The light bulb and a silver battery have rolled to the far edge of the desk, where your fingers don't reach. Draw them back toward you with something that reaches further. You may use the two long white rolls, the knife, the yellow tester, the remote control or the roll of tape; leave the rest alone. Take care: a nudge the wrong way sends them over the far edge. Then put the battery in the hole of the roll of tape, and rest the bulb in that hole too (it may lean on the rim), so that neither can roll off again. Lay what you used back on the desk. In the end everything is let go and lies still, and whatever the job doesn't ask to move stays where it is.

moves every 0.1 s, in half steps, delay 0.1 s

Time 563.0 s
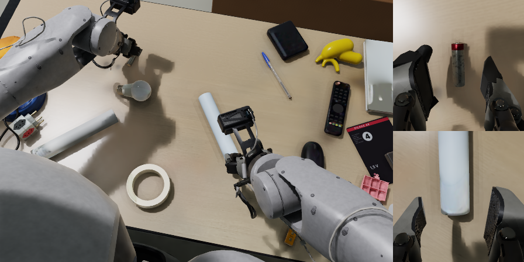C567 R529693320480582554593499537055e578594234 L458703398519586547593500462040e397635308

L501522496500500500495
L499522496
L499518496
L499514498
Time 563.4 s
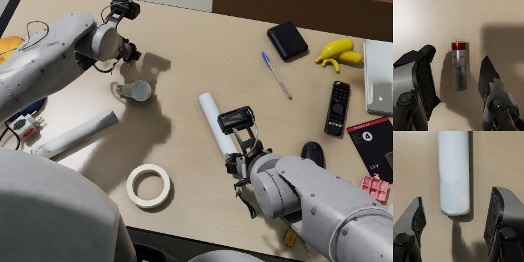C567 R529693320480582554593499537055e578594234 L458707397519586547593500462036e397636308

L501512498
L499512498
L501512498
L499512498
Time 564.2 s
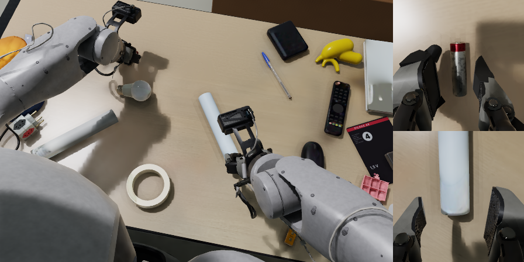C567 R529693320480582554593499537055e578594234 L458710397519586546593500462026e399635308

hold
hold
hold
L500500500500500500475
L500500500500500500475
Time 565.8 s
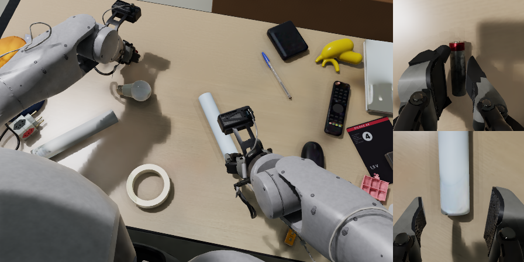C567 R529693320480582554593499537055e578594234 L458707396519587546593499462013e398636308

L500452494500504500490
L501444479498506501490
L504432478500508500490
L507458457500514500490
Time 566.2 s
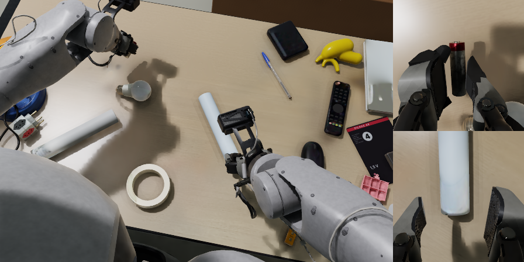C567 R529693320480582554593499537055e578594234 L459695394521587544591499460013e393636308

L511480439498518501490
L511494427496522501490
L507496457498514501490
R495500520498494499500 L507500457496512501490
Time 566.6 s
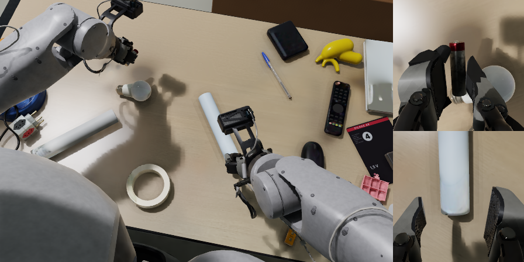C567 R529693320480582554593499537055e578594235 L461690383526588541586498449013e387639305

R489498542495486497500 L511502439496516501490
R487494557497484495500 L515502425496522501490
R490496538499490496500 L508504452496514501490e477500498
R485496543498486494507 L506502455498512501490e475496500
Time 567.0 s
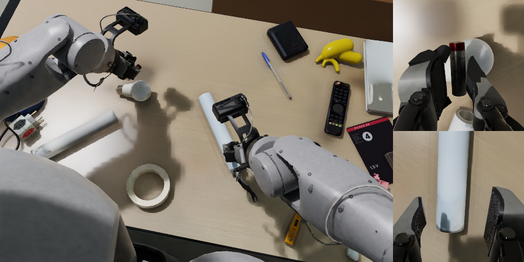C567 R527692327477584550590498544055e578595242 L464691371530589535580497440013e383641302

R483498559494480493507 L508498444499518502490
R478492579496478493505 L513500426496522501490
R487494551498486494500 L508502454496514501490
R481496545497486495505 L506504453496512501490
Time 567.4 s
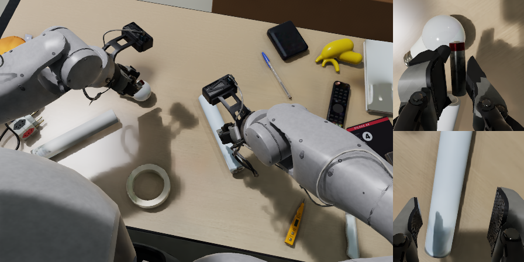C567 R524692337475586544583496555062e577597253 L466690360533590530572496431013e379641301

R476500550494480491500 L511502439496518501490e478496502
R468494567495478491500 L515502424496522501490e474494503
R479496545497486495500e483514546 L505500457498514501490
R474498540497486495500e480516543 L507500457498514501490
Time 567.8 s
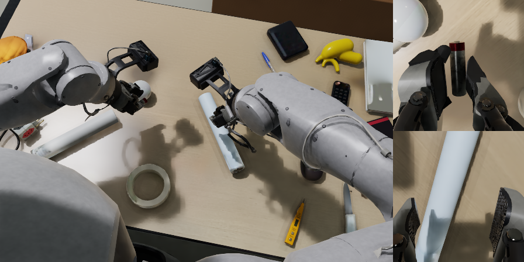C567 R520691347475589538575494566067e573597265 L468690348536590523564495423013e375641301

R465504540494482493500 L509502442496516501490
R455500549494476493500 L513502424494520502490
R472498534497486495500 L506502453496514501490e485488512
R467498532497486495508 L506502455498514501490e484484519
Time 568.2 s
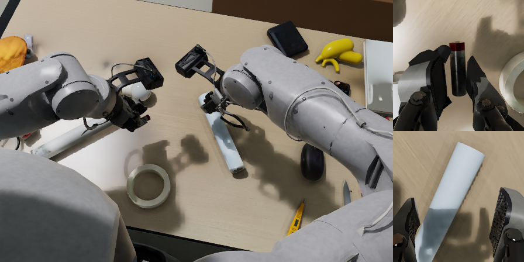C567 R514691355474592531566493575067e568599276 L471691337538591517555492417013e374641300

R456502530494480493508 L508500446499518502490
R446500539494478491505 L513500426496522501490
R464500526497486495500 L508500454498514501490
R458500522497486495500 L508500452496514501490e495490514
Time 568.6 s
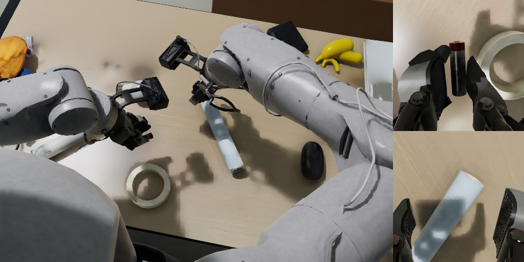C567 R506691360475594524556494583074e561600286 L473691326539591511545491411013e373640301

R447502520494480493500 L511500439496518501490e496486518
R432502525494476493500 L512500428496522501490
R457502516497486495500e463514531 L507502457498512501490
R453504511497486495507e460516527 L509504458498512501490
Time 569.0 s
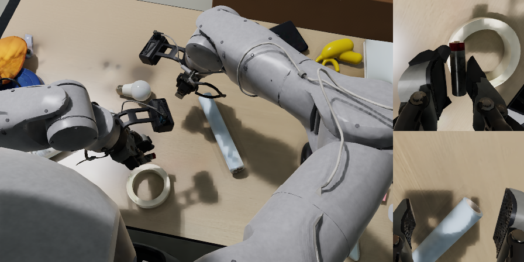C567 R497691365477596517544494590074e552600294 L475691315540592503534489407013e373639303

R438508508494482493507 L512508445496516501490e506492513
R420506509494478491505 L512510430496520499490e508490514
R446502506497486495500 L506506461500512500490
R447504504495486495500 L503516479500508500490
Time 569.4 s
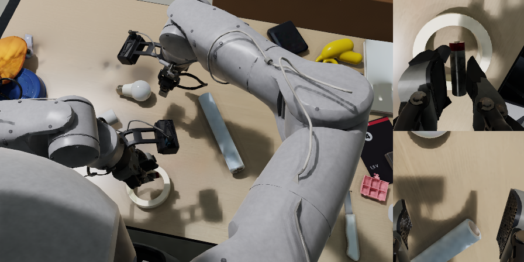C567 R486692367480597512533496594081e542602301 L477692304540592497525487404013e374638304

R447508502494484493500 L505524486
R436506501497482495500 L501530487498504501490
R450506499495486495500 L501524487e503494510
R467506501497492497500 L500516494e504490514
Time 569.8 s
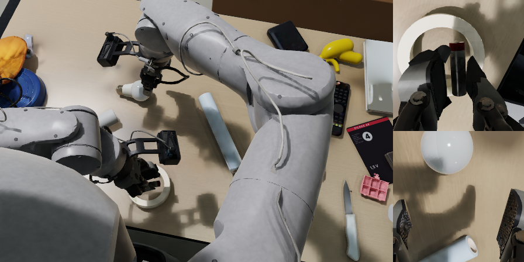C567 R476693367482598506522498597081e533603305 L478696301540592495521486403013e374638304

R473504499498494499505e472514505 L498508501
R477506498497492497505e474514505 L499504502
R475504500498494499500
R477502500
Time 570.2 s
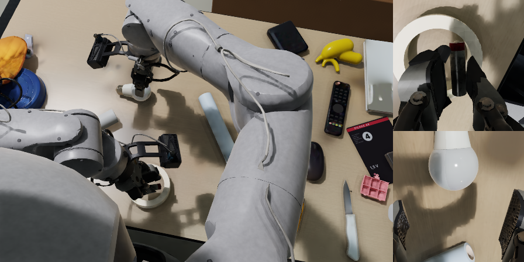C567 R471693367484599504517499599086e527604307 L478698300540592495521486403013e375637305

R484502500499496498500
R485502498 Le501490512
R487502499498496499500 Le501490512
R489504499 L497500503
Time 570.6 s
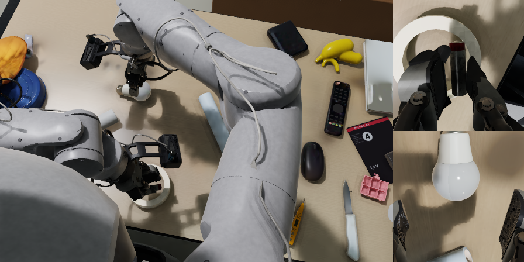C567 R468693368484599503514499599086e524605308 L478698300540592495521486403013e375637306

R487504499499498498500
R491504496
R495504497
hold
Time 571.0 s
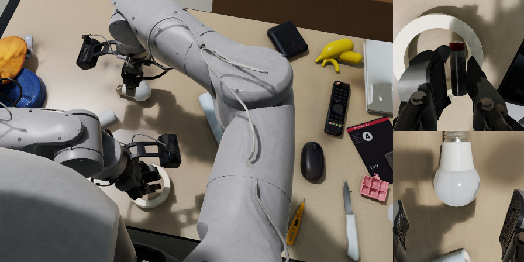C567 R466693368485599502513500599086e521605308 L478698300540592495521486403013e374636306

hold
hold
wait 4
R507518502500500500495 L497518503
R511534503500498500495 L495532503
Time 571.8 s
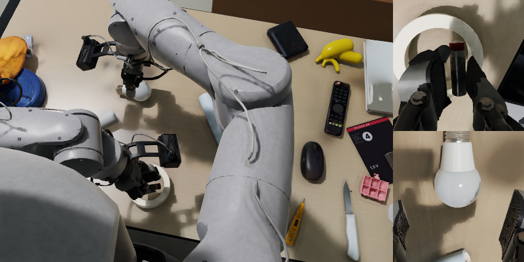C567 R466694368485599502513500599085e521605308 L478698300540592495521486403013e374636306

R508528498 L492528502
R501524498498500501495 L496522501
R500524500 L499520502
R502524499 L498522501
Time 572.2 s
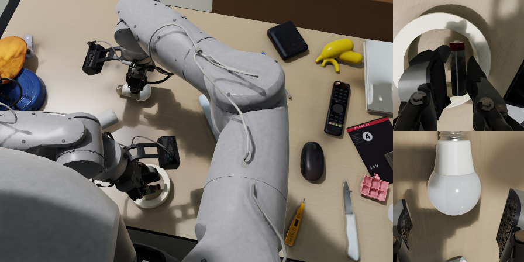C567 R468700368486599502512500599079e520608308 L477703301540592495521486403013e374637305

R499518498 L500516500
R498514499 L499512498
R498512499 L501510498
R498512501 L501510498
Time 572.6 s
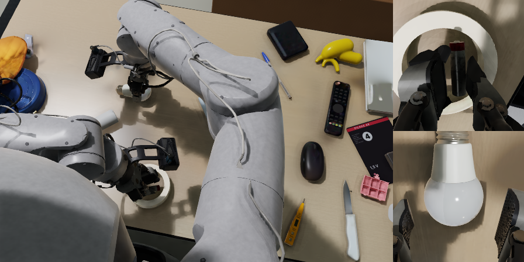C567 R468704368486599502512500599078e518610307 L477706301540592495521486403013e374638305

R498512501 L502510499
R498512499 L502510499
R498510499 L502510499
R498506499500500500488 L501506498
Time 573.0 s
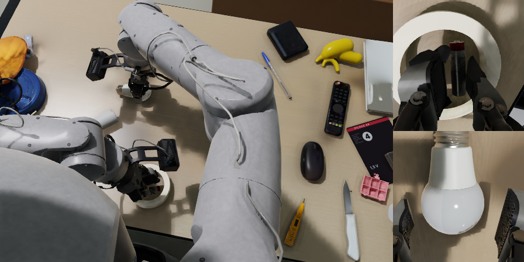C567 R468706368486599502512500599078e517611307 L477708301540592495521486403013e374638304

R498502499500500500488
R498500501500500500493
hold
hold
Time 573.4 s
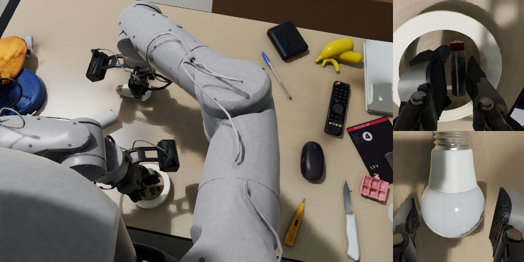C567 R468706368486599502513500599066e516611307 L477708301540592495521486403013e374638304

hold
R499500498500500500460 L500500500500502500514
R499500498500500500460 L500500500500502500511
R500500500500500500460 L500500500500500500509
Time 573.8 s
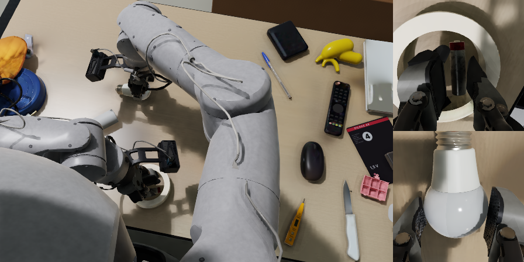C567 R467706368486599502512500599055e516611307 L477708301540592495520486403018e374638304

R502500501500500500460
R502500499500500500460
hold
hold
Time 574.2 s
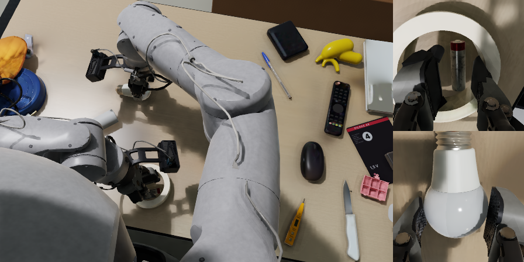C567 R468706368486599502512500599055e516611307 L477708301540592495520486403023e374638304

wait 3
L500472500
L498442501
L484430509502496499500
L466436513502492501500
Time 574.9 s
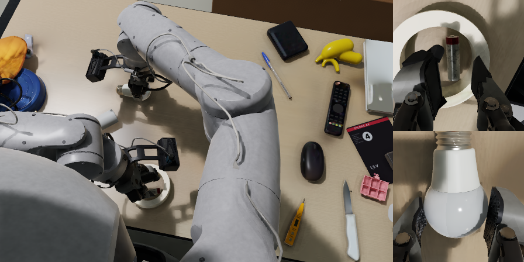C567 R468706368486599502512500599054e517611307 L476701301540592495521486403023e373637306

L464448512502492501500
L452464515504488501508
L436478517505484503508
L432486516505484503505
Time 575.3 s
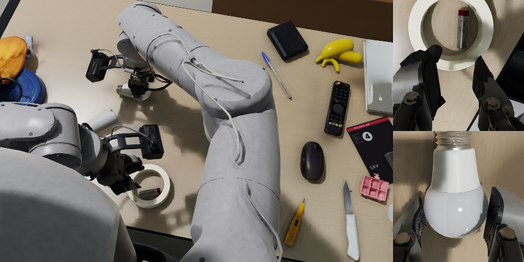C567 R468706368486599502512500599054e517611307 L468692303539592500528488405027e365633306

R500476500 L433488514505486503507
R499452498 L429490515505484503506e435468489
R499442502 L432490516504484501500e439466488
R503446479502498508490 L431490514505486503506
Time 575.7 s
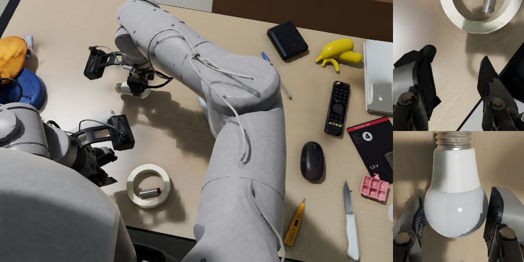C567 R468701367486599501512500599054e520609307 L454689306537593508539492408035e353628304

R506450455501496512490 L429490515505484503506
R512454445499496513490 L432490516505484503500
R513472441502496514490 L434492516505484503506
R511488433502496516490 L436490515505484503506
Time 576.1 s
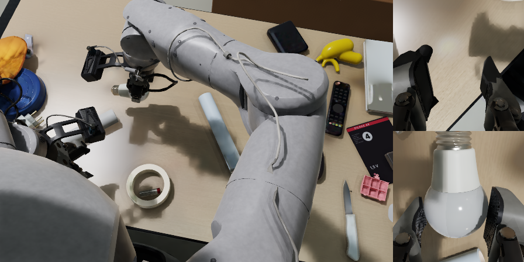C567 R468692358479598502510500600054e533604304 L440688309534593515549496413041e341621299

R514498428500494515490 L434490516505486503500
R510500452498496509490 L457494510502490501500
R510500452499498511490e544518465 L469498506501492502500
R508498438502496514490e555520452 L471496506500494500500
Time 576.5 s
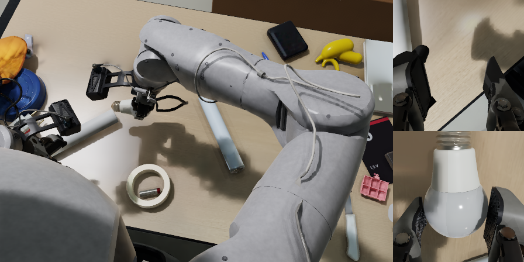C567 R470691346470596501506501600054e546605298 L430686312531593520557499418046e333615294

R511500425500496516490 L465494507502492501500
R508500452499498511490 L476496504
R508500452499498511490 L492498502
R508498438502496514490
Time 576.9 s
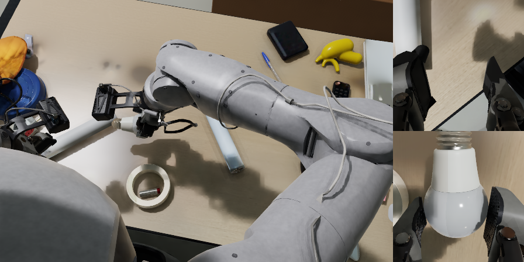C567 R471691335462592501503500600054e555607289 L425685312530593522560500420046e329612291

R513500424500494515490
R511502449498496509490
R508502452498498509490
R506500447501498512490
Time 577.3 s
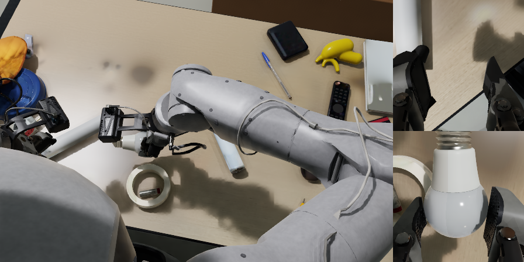C567 R473691323454589500500500600054e563608281 L425685313530593522560500420046e329612291

R510502444499496511490e529512447
R508502454498498509490e523512454
R502500470500500506490
R504504476499500504490
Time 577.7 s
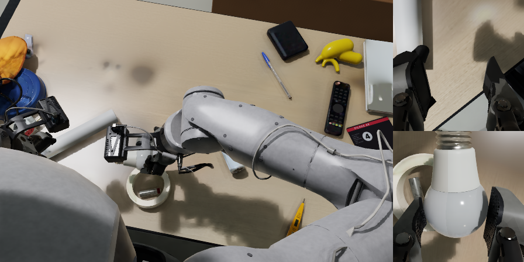C567 R474691314448586499497500600054e567609272 L425685313530593523560500420046e329612291

R503508481499498504490
R503510481499498504490
R502508483
R502506485501500502490
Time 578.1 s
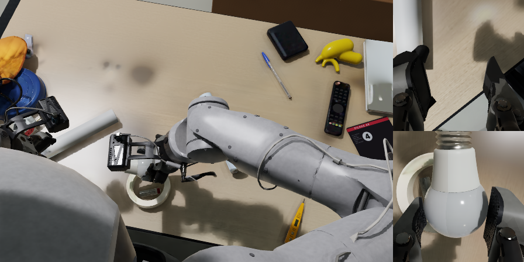C567 R475693310446584499496499600054e569609269 L425685313530593523560500420046e329612291

R501504489
R501504489499500504490
R499504490
R501506489
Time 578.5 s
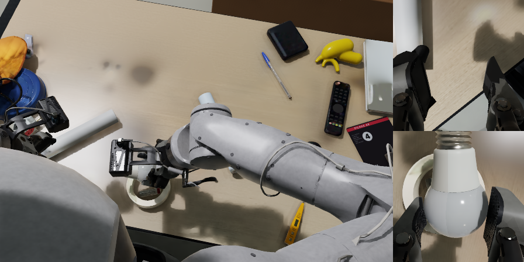C567 R475693308444583499496499600054e570609267 L425685313530593523560500420046e329612291

R500504494
hold
hold
hold
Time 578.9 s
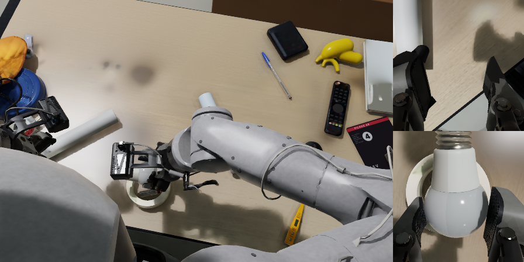C567 R475694307444583499496499600054e570610267 L425685313530593523560500420046e329612291

R501514502
R502526501
R502524499
R500518500
R499516502
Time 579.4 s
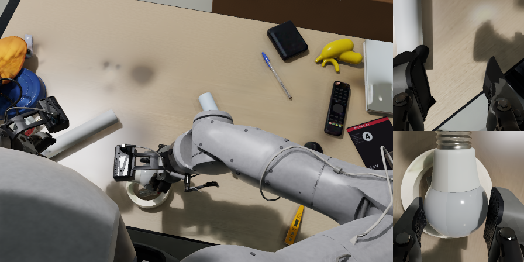C567 R476698307444583499496499600054e569611267 L425685313530593523560500420046e329612291

R500518500
R498512501
R498512501
R498512501
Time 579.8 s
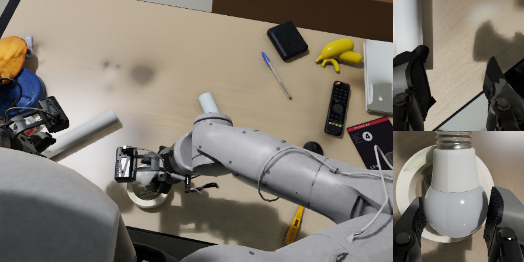C567 R476701307444583499496499600054e569612267 L425685313530593523560500420046e329612291

R499514498
R498510501
R498506501
hold
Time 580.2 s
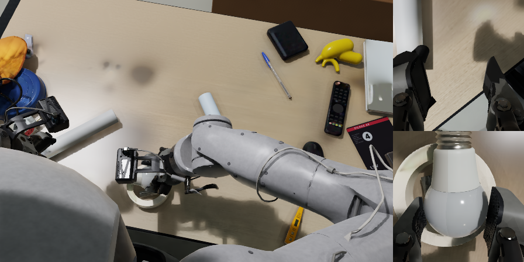C567 R476703307444583498496499600054e568613268 L425685313530593523560500420046e329612291

hold
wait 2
R500500500500498500521
R500500500500498500521
R500500500500500500518
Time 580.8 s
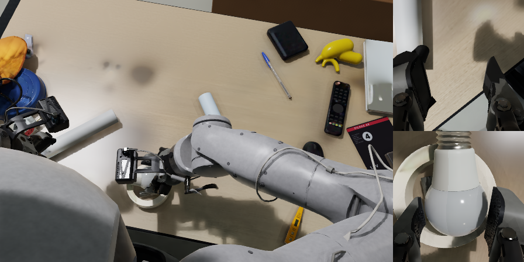C567 R476703307444583498496499600064e568613268 L425685313530593523560500420046e329612291

hold
hold
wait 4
R500470500
R500440500
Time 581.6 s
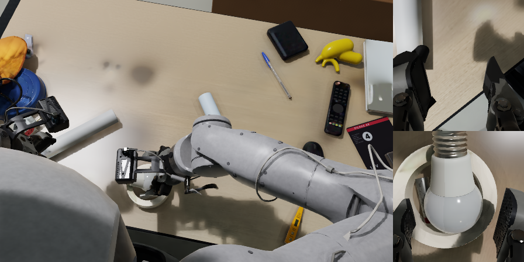C567 R476702307444583498496500600074e569612267 L425685313530593523560500420046e329612291

R515416510
R531408516
R552432525504502499505
R566460528504502499505
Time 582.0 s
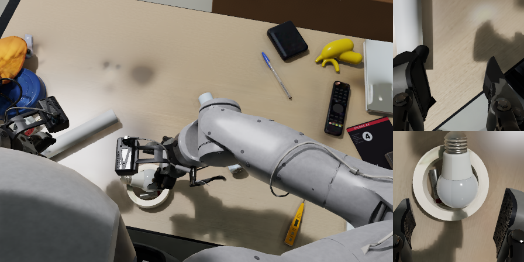C567 R479687307444583497495500600075e572606263 L425685313530593523560500420046e329612291

R566476524
R565480526
R558484524
R551488521
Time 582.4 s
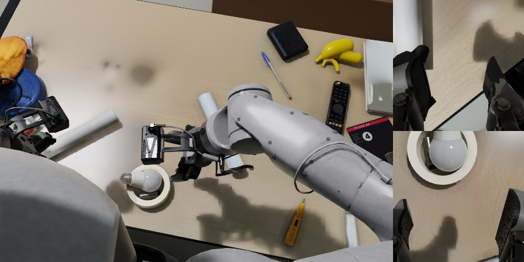C567 R491682311444583497495500600079e575601257 L425685313530593523560500420046e329612291

R540492518
R531494514
R526494512502500499506
R522494511500500500506
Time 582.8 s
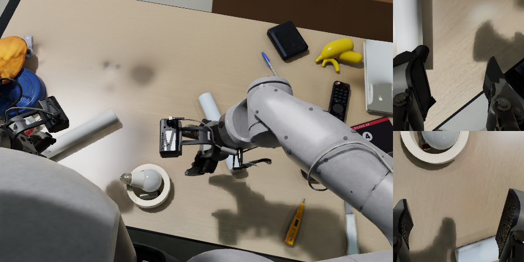C567 R499681313444583498495500600080e576599254 L425685313530593523560500420046e329612291

R519494509
R515494508
R515496508
R515496508
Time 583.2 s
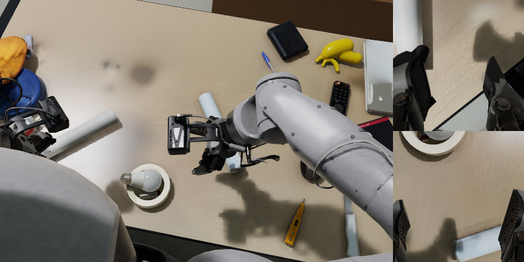C567 R502680314444583497495500600085e577599253 L425685313530593523560500420046e329612291

R515496508
R510496508
R505498505
R503498503
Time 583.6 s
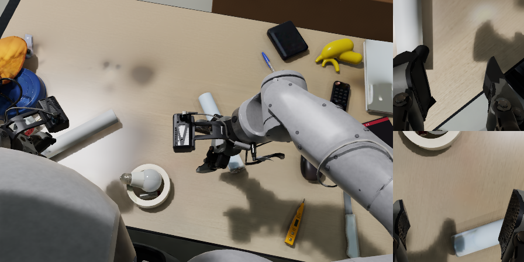C567 R504679315444583497495500600085e577598253 L425685313530593523560500420046e329612291

hold
hold
hold
hold
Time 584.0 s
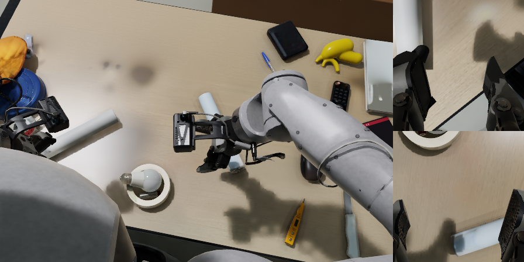C567 R504679315444583497495500600085e577598253 L425685313530593523560500420046e329612291

hold
hold
hold
hold
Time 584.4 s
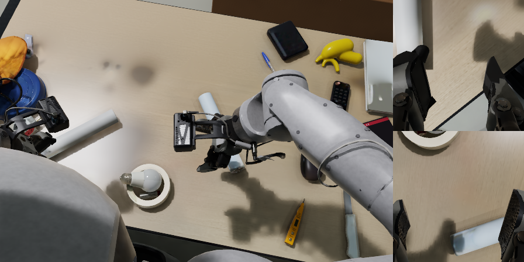C567 R504679315444583498495500600085e577598253 L425685313530593523560500420046e329612291

hold
hold
hold
hold
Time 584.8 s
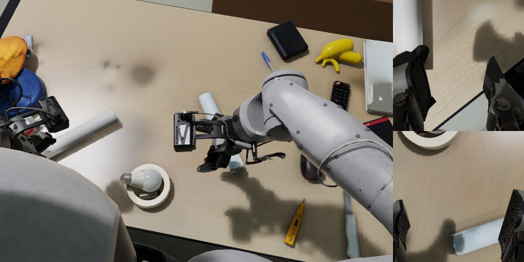C567 R504679316444583498495500600085e577598253 L425685313530593523560500420046e329612291

done
